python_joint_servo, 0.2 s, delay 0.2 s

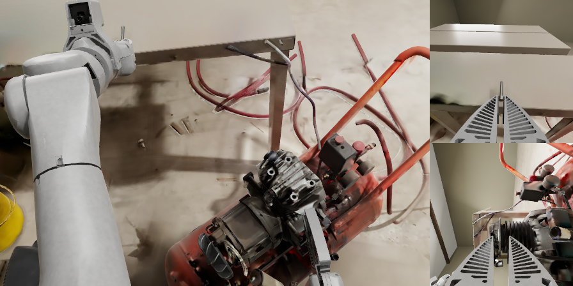R joints -43 9 -29 -43 94 13 36, 616 70 631, 95 31 -3, -3 -1 -100, 28. L joints -10 -1 -41 -48 45 43 -16, 847 500 832, 77 25 -58, 30 -95 0, 10. Camera 363 142 1353, 47 19 -86, 21 -97 -10
right.servo_j([-0.759, 0.153, -0.501, -0.758, 1.638, 0.223, 0.628])
right.gripper.move(0.028)
left.servo_j([-0.171, -0.018, -0.720, -0.840, 0.788, 0.743, -0.286])
left.gripper.move(0.010)

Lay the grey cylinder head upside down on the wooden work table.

right.servo_j([-0.695, 0.160, -0.542, -0.674, 1.706, 0.224, 0.663])
left.servo_j([-0.194, 0.015, -0.736, -0.738, 0.762, 0.678, -0.243])
left.gripper.move(0.004)
